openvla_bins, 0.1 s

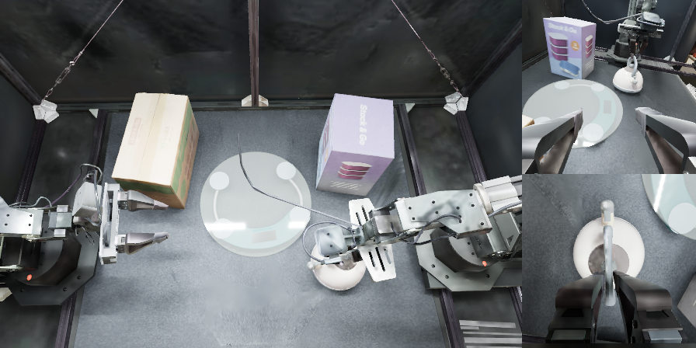R 186 161 721, -19 43 88, -20 -90 40, 7. L -191 91 679, 95 2 31, 16 83 -53, 53. Camera 851, 1 -41 -91

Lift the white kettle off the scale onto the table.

128 128 129 128 129 127 0 128 128 128 128 128 128 255
